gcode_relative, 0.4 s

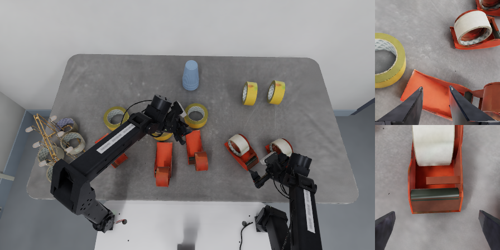R 212 -299 69, 49 33 -81, 57 -82 1, 86. L 331 -6 158, 18 -69 -71, -88 -43 19, 26. Camera 0 1 907, 42 -1 -91, 1 -100 1

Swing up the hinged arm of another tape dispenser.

T1 G91 G1 X-0.9 Y0.5 Z-0.2 A0.1 B-0.3 C0.1 S87.8
T2 G91 G1 X12.7 Y-55.7 Z-10.6 A4.1 B-9.9 C-12.1 S26.5
